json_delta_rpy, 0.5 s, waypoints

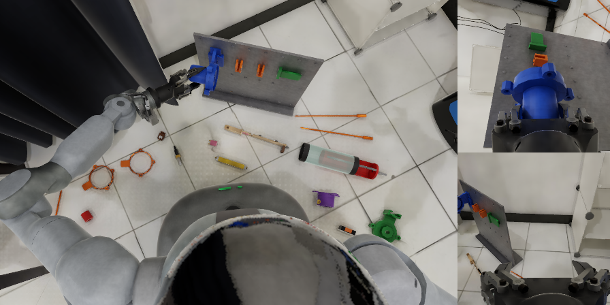R 306 -583 544, 70 38 -60, 48 -88 1, 97. L 562 80 346, 48 -86 -18, -25 7 -97, 56. Camera 123 19 1268, 18 -1 -98, -6 -100 0

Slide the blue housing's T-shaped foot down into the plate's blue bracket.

{"left": {"position": {"x": -0.9, "y": 0.1, "z": -15.0}, "rotation": {"roll": 0.1, "pitch": 0.2, "yaw": -0.2}, "grip": 0.16}}
